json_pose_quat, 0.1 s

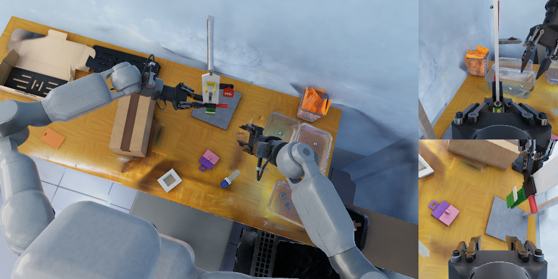R 478 -166 178, 32 53 -79, 87 16 46, 47. L 539 -23 204, 20 -87 -45, -98 -22 -1, 18. Camera 123 -169 1282, 26 9 -96, 31 -95 0
{"right": {"position": [0.478, -0.166, 0.178], "rotation": [0.031, -0.562, -0.760, -0.325], "gripper": 0.047}, "left": {"position": [0.539, -0.023, 0.204], "rotation": [0.323, 0.662, -0.536, 0.413], "gripper": 0.018}}

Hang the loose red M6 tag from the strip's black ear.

{"right": {"position": [0.450, -0.165, 0.147], "rotation": [-0.003, -0.483, -0.845, -0.229], "gripper": 0.048}, "left": {"position": [0.547, -0.022, 0.204], "rotation": [0.352, 0.619, -0.587, 0.384], "gripper": 0.000}}
